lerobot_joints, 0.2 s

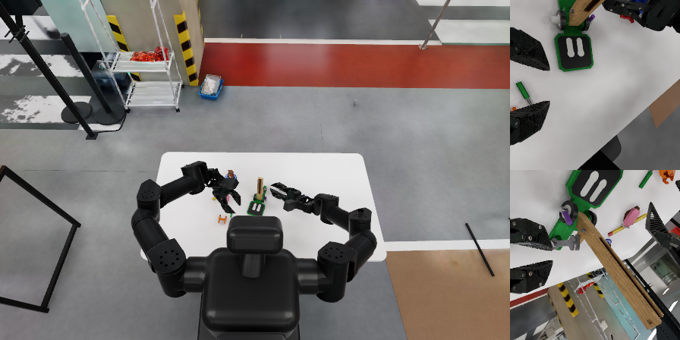R joints -55 -42 96 -64 -7 -27 -11, 556 -96 57, 60 72 -34, 63 -18 75, 17. L joints -75 38 -100 -76 27 0 -65, 420 86 72, -31 -48 -82, -89 45 7, 48. Camera -189 -4 1384, 54 0 -84, 1 -100 1
{"right_j1.pos": -54.6, "right_j2.pos": -41.8, "right_j3.pos": 96.2, "right_j4.pos": -63.6, "right_j5.pos": -7.5, "right_j6.pos": -26.6, "right_j7.pos": -11.1, "right_grip.pos": 18, "left_j1.pos": -74.6, "left_j2.pos": 38.5, "left_j3.pos": -99.8, "left_j4.pos": -76.3, "left_j5.pos": 27.4, "left_j6.pos": -0.3, "left_j7.pos": -64.9, "left_grip.pos": 51}

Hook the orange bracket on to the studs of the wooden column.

{"right_j1.pos": -54.6, "right_j2.pos": -41.8, "right_j3.pos": 96.2, "right_j4.pos": -63.6, "right_j5.pos": -7.5, "right_j6.pos": -26.6, "right_j7.pos": -11.1, "right_grip.pos": 17, "left_j1.pos": -75.8, "left_j2.pos": 37.1, "left_j3.pos": -101.0, "left_j4.pos": -73.9, "left_j5.pos": 22.2, "left_j6.pos": -7.9, "left_j7.pos": -68.0, "left_grip.pos": 52}
